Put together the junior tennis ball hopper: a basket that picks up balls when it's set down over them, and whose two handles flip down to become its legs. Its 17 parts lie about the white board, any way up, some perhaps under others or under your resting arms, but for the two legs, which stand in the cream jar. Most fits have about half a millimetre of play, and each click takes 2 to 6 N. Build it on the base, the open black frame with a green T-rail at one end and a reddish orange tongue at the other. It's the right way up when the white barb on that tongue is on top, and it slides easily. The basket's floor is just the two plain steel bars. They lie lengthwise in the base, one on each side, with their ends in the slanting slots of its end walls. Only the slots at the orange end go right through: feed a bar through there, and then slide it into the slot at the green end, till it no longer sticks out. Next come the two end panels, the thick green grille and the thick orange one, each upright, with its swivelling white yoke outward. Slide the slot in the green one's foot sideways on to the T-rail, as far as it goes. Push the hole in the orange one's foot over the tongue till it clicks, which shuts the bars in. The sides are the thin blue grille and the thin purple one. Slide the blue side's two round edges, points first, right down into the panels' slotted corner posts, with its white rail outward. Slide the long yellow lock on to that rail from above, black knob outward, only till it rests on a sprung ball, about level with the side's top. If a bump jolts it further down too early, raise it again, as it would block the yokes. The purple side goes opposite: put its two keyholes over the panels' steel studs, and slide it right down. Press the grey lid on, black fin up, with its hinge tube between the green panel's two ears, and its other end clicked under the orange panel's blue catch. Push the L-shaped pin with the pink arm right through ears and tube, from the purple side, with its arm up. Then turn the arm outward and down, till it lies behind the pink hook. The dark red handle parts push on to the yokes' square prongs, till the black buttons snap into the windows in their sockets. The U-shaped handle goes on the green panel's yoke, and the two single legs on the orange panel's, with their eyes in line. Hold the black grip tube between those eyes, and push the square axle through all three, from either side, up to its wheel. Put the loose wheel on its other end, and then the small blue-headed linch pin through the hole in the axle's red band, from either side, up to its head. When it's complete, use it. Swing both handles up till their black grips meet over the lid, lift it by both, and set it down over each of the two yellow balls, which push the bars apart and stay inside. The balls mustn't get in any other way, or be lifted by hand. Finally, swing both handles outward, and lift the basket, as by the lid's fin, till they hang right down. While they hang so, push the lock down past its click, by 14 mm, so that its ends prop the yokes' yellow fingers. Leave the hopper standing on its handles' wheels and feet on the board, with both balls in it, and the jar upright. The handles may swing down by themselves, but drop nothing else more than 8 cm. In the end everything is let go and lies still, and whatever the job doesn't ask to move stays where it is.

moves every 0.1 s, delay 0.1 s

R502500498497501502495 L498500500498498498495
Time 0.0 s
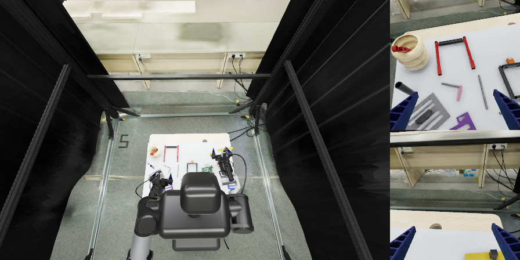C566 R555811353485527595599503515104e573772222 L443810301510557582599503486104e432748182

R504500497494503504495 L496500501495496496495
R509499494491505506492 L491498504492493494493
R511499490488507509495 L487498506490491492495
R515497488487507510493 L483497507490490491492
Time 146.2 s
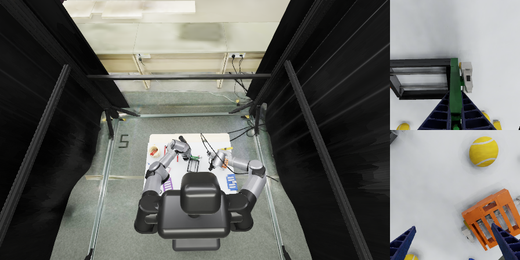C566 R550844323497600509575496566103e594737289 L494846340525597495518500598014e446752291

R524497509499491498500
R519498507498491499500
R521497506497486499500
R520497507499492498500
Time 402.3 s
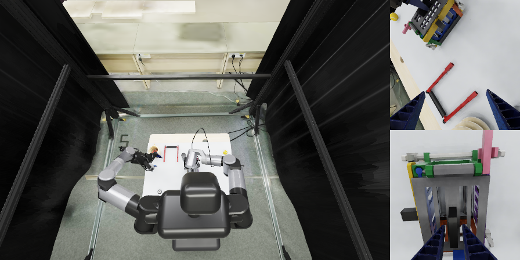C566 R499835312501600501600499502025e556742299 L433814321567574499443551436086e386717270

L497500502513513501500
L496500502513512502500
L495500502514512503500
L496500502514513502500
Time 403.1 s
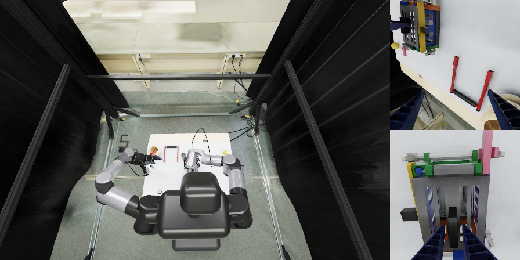C566 R499835312501600501600499502025e556742299 L430814322563578503423563487089e384717267

L494500503513513503500
L495500502513514503500
L495500503513514503500
L495500503513513503500
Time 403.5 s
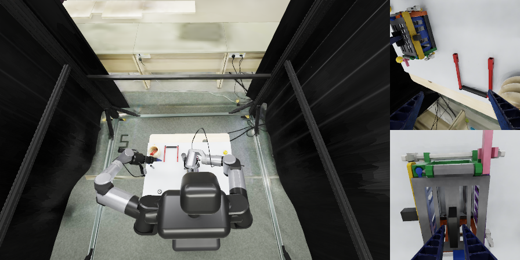C566 R499835312501600501600499502025e556742299 L429815323561579506421560512089e384717266

L494500503512513503500
L494500503512514504500
L494500504512514504500
L495500503512514503500
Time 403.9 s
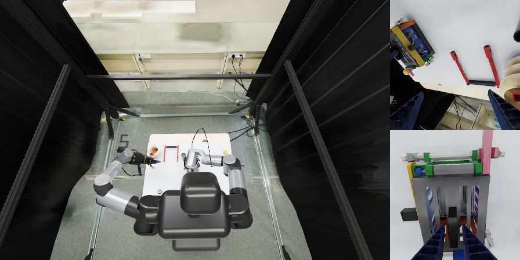C566 R499835312501600501600499502025e556742299 L427815324558581508424550542089e383717264

L494500503512514503500
L494500503512513504500
L494500504511514504500
L494500504511514504500
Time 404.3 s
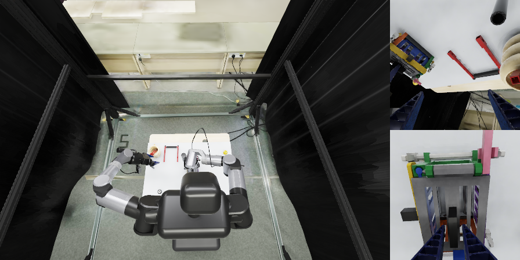C566 R499835312501600501600499502025e556742299 L425815326555583511433536565089e383717264

L494500504512514504500
L494500504512514504500
L494500504511514505500
L493500504511514505500
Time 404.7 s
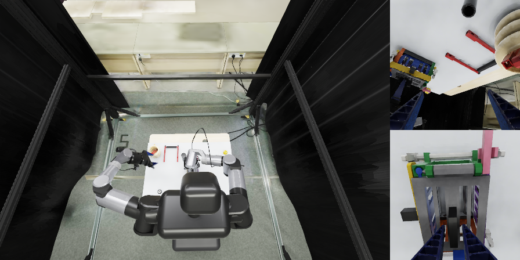C566 R499835312501600501600499502025e556742299 L422815327553584513448520583089e383718263

L494500504511515504500
L493500504511515505500
L494500504511514505500
L494500504511514505500
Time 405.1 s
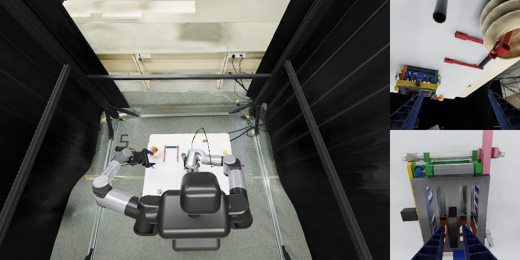C566 R499835312501600501600499502025e556742299 L420815328550585515465504593089e383718263

L493500504510515505500
L494499505510515505500
L494499505510515505500
L494500505510515505500
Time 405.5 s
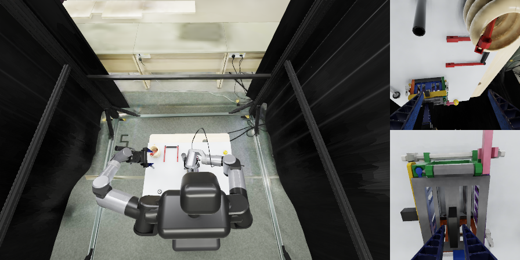C566 R499835312501600501600499502025e556742299 L418815330547587518490485598089e383718263

L494500504510515505500
L494500503510515506500
L494500504510515506500
L494499504510515506500
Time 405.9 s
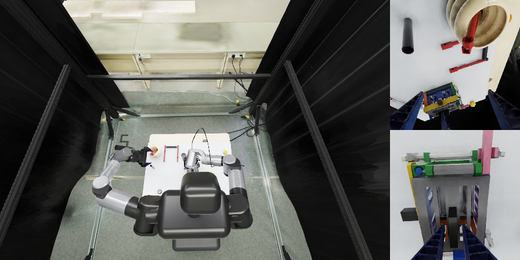C566 R499835312501600501600499502025e556742299 L415815331544588520514471595089e383718263

L494500504509514506500
L494500504509515506500
L494499505510516506500
L494499505509515506500
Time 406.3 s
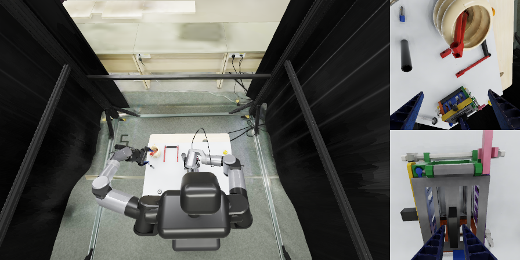C566 R499835312501600501600499502025e556742299 L413815333541588522535462586089e383718263

L494500504509515506500
L495499504509515506500
L495500504509515507500
L495499504509516507500
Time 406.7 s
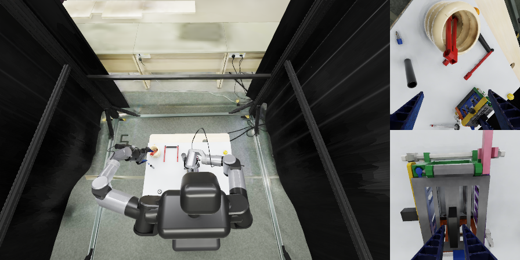C566 R499835312501600501600499502025e556742299 L411815334538589525560456567089e382718263

L495499504508516507500
L494499504508515507500
L495498505509515507500
L495498505509516507500
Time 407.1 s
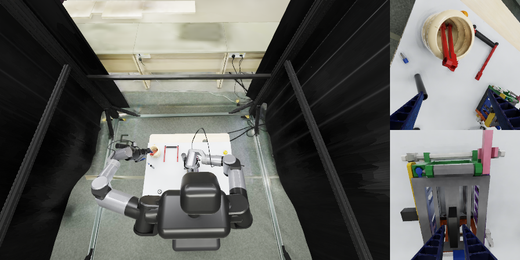C566 R499835312501600501600499502025e556742299 L409815336535590527578457545089e382718262

L495499503508516507500e499503497
L495499504508515507500
L498500503507516507500
L497500503507516507500
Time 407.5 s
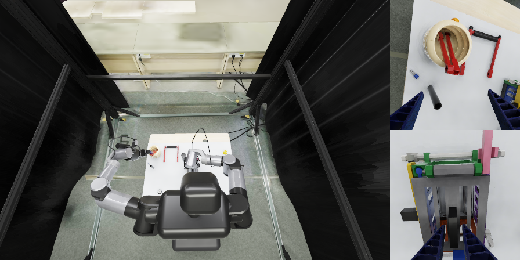C566 R499835312501600501600499502025e556742299 L406814337531590529590462520089e382718261

L497499504507516507500
L497499504507516508500
L496499504508516508500
L496498504508516508500
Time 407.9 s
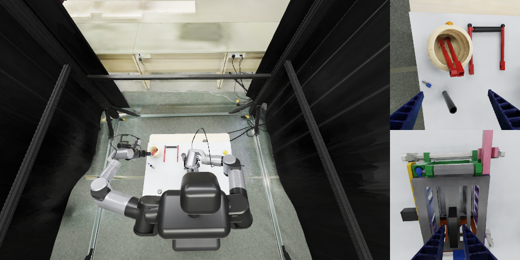C566 R499835312501600501600499502025e556742299 L405815338528591531596472494089e382718261

L496499503507515508500
L497499503506516508500
L498500501503509505500
hold
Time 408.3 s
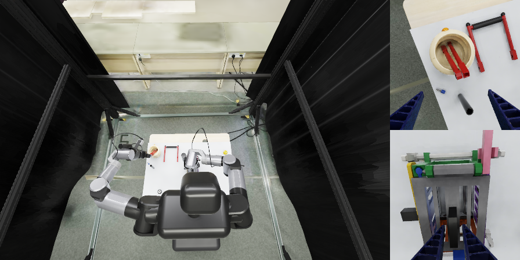C566 R499835312501600501600499502025e556742299 L404815339525591533595484472089e382717261

hold
L499498501
L499498501
hold
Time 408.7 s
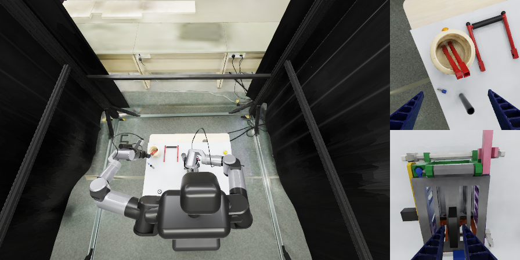C566 R499835312501600501600499502025e556742299 L404814339525591533594485471089e382717261

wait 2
L499500502503507503500
L497500503506514507500
L497500502506516508500
L497501500505516508500
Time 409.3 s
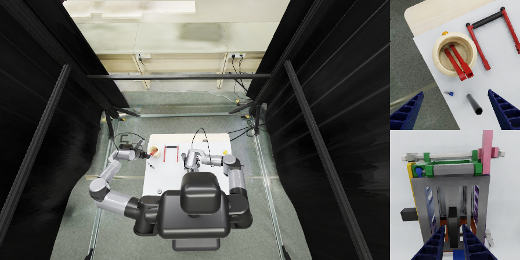C566 R499835312501600501600499502025e556742299 L403814340523591535590493458089e381716261

L497501500505516508500
L498501500505516509500
L498501500505516509500
L499500500505516508500
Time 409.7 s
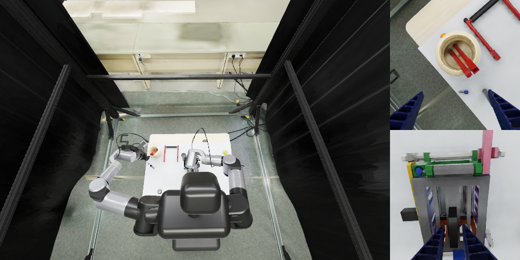C566 R499835312501600501600499502025e556742299 L402814340520591536577508437089e381716260

L498500501505515509500
L498501500505515509500
L500501500503513506500
L499501499502509505500
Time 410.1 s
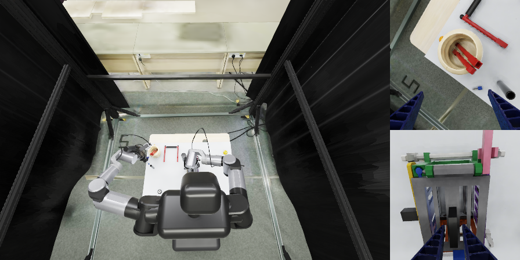C566 R499835312501600501600499502025e556742299 L401814341517591539559522423089e381715260

L499501499501504503500
hold
hold
hold
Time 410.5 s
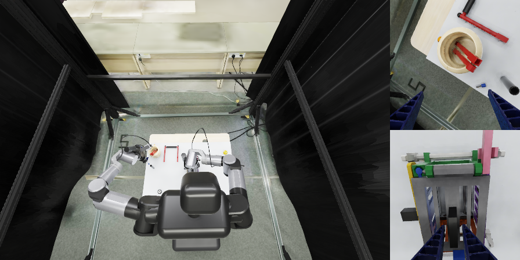C566 R499835312501600501600499502025e556742299 L401814341516591539554525420089e381715259

L501500499501502502491
L501501499502505504491
L505502497503508507484
L506503495504511509489
L510504492504512509484
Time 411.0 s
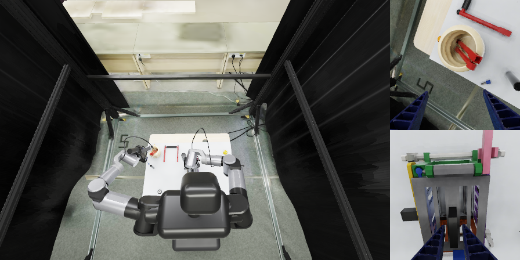C566 R499835312501600501600499502025e556742299 L401814341511590541544533416074e381714259

L509505491504512510488
L511506490503512510483
L511506489503512510488
L511506490504512510484
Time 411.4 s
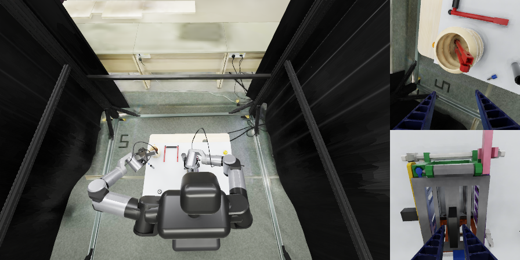C566 R499835312501600501600499502025e556742299 L404815339505589546522543413053e380715258

L509506490504511510489
L507508494502509508494
L505509497501506505500
L503507500501504504500
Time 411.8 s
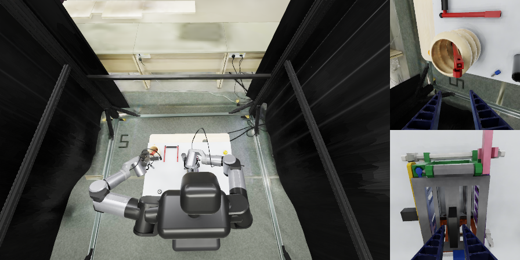C566 R499835312501600501600499502025e556742299 L408818337500587550503550413040e380718257

L501507499500502502500
L500507500
L499506502
L499506502
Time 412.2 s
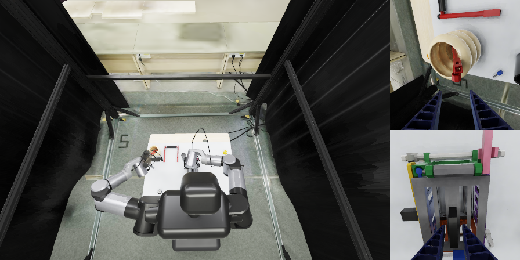C566 R499835312501600501600499502025e556742299 L408820337499587550499550413040e381720258

L500503501
hold
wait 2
L500503501
L500505503
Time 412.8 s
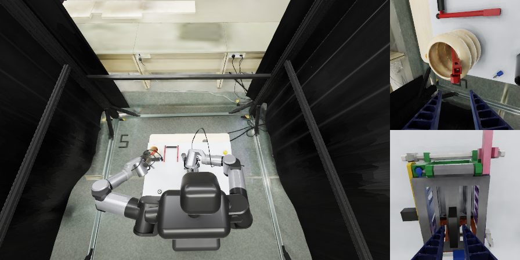C566 R499835312501600501600499502025e556742299 L408821337499587550499550413040e381721258

L500504502501500501500
L500503502
L500505501
L499506502501499499500
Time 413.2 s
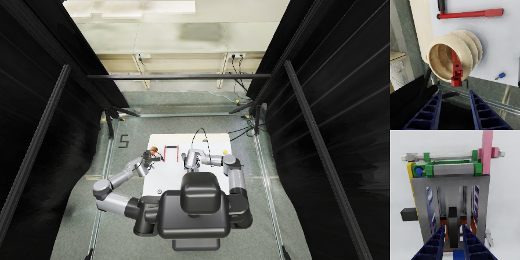C566 R499835312501600501600499502025e556742299 L408822338499586551498551414040e382723258

L499504501
L499504500
L499504503
L500505503
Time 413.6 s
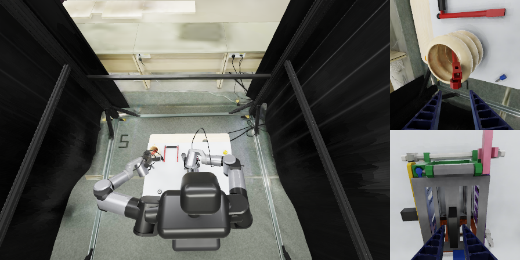C566 R499835312501600501600499502025e556742299 L408824339499586552500552414040e382724258

L499504502
L500504502
L499504503
L500505503
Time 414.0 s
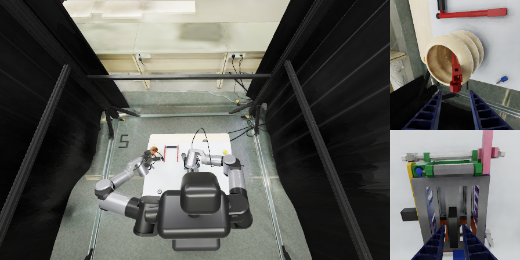C566 R499835312501600501600499502025e556742299 L408826340499586552500552414040e383726259

L499503502
L500503502
L500504503
L500505503
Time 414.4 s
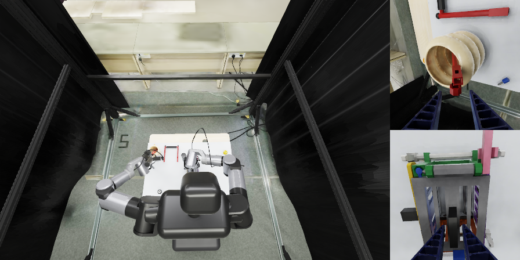C566 R499835312501600501600499502025e556742299 L408827341499586552500552414040e383727260

L499503503
L499503503
L500505503
L500505502
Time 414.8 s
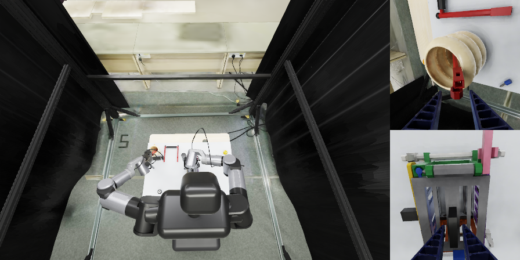C566 R499835312501600501600499502025e556742299 L408828342499586552499552414040e384728260

L500504502
L500503502
L500502501
hold
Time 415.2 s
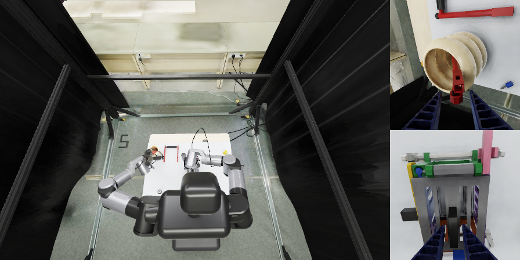C566 R499835312501600501600499502025e556742299 L408830343499586552499552414040e385729261

hold
hold
L500501500500500500461
L500501500500500500461
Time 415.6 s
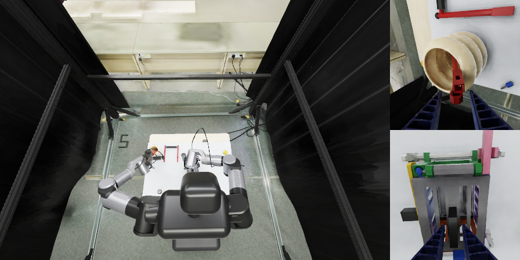C566 R499835312501600501600499502025e556742299 L408830343499586552500552414032e385730261

L500500500500500500476
L500500500500500500486
L500500500500500500486
L500500500500500500486
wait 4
R500494500 L500495499
R500489500 L500489499
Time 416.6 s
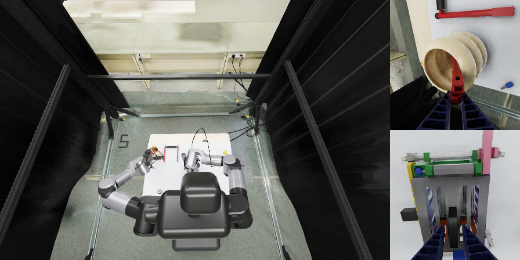C566 R499835312501600501600499502025e557742300 L408830343499586552500552414016e385729261

R500480501 L500480499
R500475501 L501475499
R499479501502497503513 L501473498
R500486499504493504513 L501473498
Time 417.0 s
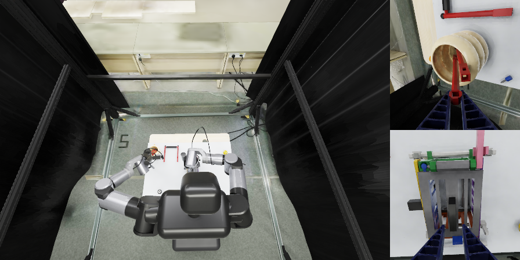C566 R499827311500600501600500503028e559739301 L408822342499586551500551414016e383724260

R501494496507489506519 L501472498
R501500494508486508513 L502472498
R503504490508485507519 L502473498
R503504489509485507513 L501473499
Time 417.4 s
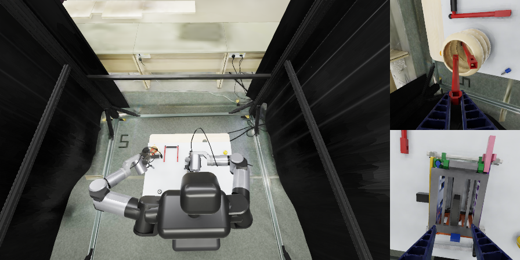C566 R499825311489599510598508520052e568738300 L409811341499586551500551414016e381715259

R504505487509485507519 L510473493499500500490
R505505486510485506513 L519474487497500500490
R503503490506491503507 L515484492
R502503490504494502513 L517490491497501500490
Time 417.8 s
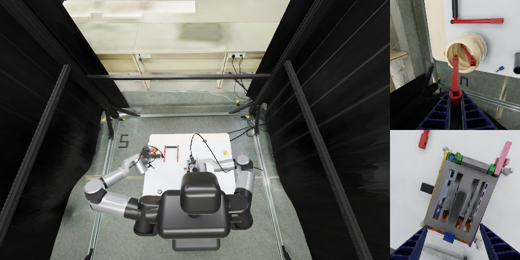C566 R500827307477595520591513540073e577740297 L413802337499587549500549413016e380709258

R502503494506492503512 L524493483493500501490
R505505488506491503507 L532491482493500500490
R504503493504494502500 L521493490496500500490
R503503491504494502500 L521495489496500500490
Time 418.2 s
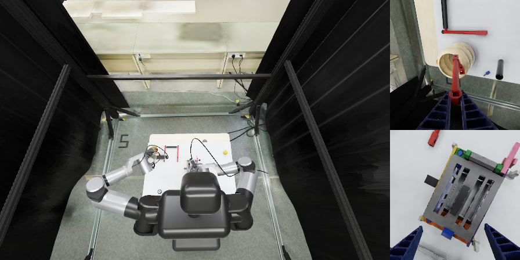C566 R501828304471592525585513551085e582741294 L422799332499591541501541409016e381710262

R503503493507493503500 L526495483495500500490
R504505487507492503500 L533494481495501499490
R503504491504494502500 L521496488497500500490
R503504491504494501500 L521497488497500500490
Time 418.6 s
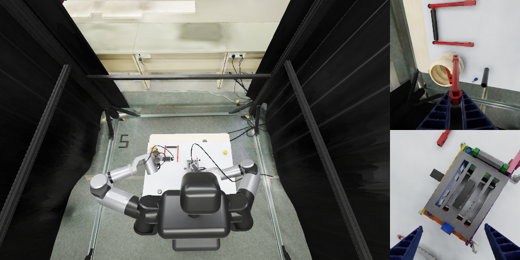C566 R502829301464588530579512560085e586743291 L433797325499594535501535406016e384714267

R504503493508493502500 L526498483495500500490
R505505487507492502500 L532498480494501499490
R504504490504495501500 L520498488497501500490
R503504492505495501500 L520498487497500500490
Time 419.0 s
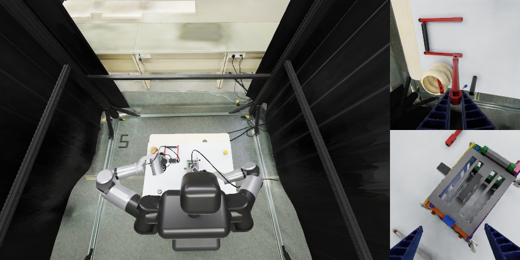C566 R503830298458584534573508568085e590744287 L443797319500596529502529404016e388718274

R503504491508493502500 L525499483495499500490
R505506487508493502500 L531499480495501500490
R504504490505495501500 L520499488497501500490
R504504491505495500500 L520500487496501500490
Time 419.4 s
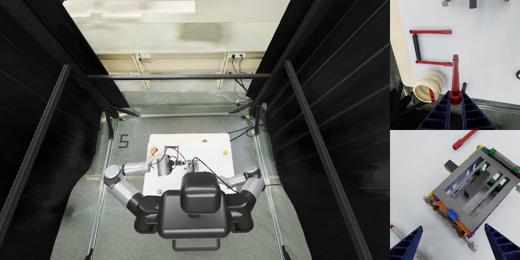C566 R504831295452579539566503575085e594747281 L453796313500597523502523403016e395723281

R504503492508494501500 L525501483495499501490
R506506488508493501500e513509475 L530501480495500500490
R505505492505496500500e510507479 L519501488497500500490
R504505493505497501500 L518502488496500500490e518493516
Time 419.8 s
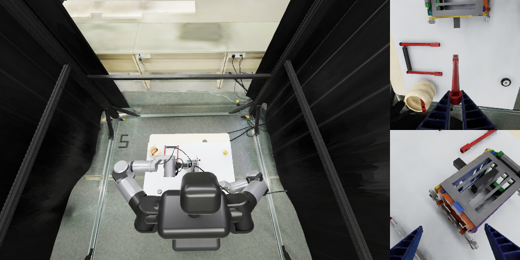C566 R505832291447573543559496581085e598749275 L464797307500599516502516401016e403728288

R503503494509494501500 L525503483494499500490e525491520
R507507489509494500500 L529503483494500501490
R505505492506496500500e507505480 L519502489496500501490
R505505492506496500500e507505477 L518505489496500500490
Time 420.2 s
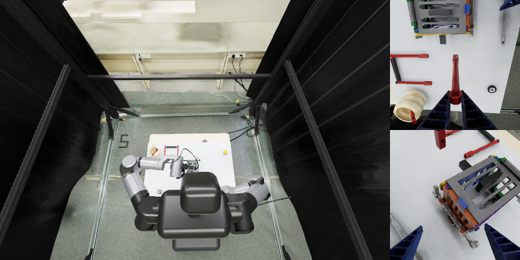C566 R506834289442567547553487584085e601752268 L474798301500600508503508400016e413727295

R504503495509496501500 L521509486494499500490e522495512
R506506492508496500500 L521509485494500500490e523492512
R504504494506497500500 L514505493497500501490
R504504493508496500500 L509509494
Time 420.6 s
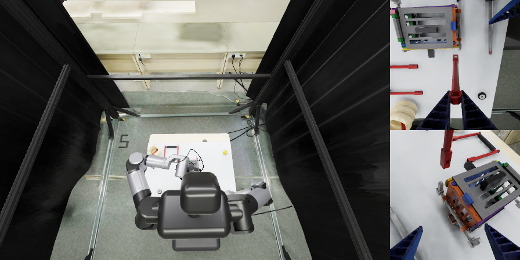C566 R507834286438560550548478585085e603753260 L482801296501600501503501400016e420727299

R504504492511494500500 L505512497
R505507490509495500500e502504478 L504512496499500500490e505498502
R503505494504498500500e502503484 L502506498e503493503
R504504496506498500500 L499504501
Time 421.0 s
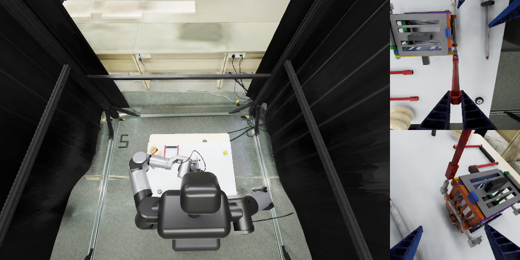C566 R508836283433552553542468585085e604755254 L485805294501600499503499400016e424728300

R502501496511495500500 L499505501
R504505493510496499500 L499505501
R502504495505498500500 L500504500
R502503496507497500500 L500502501
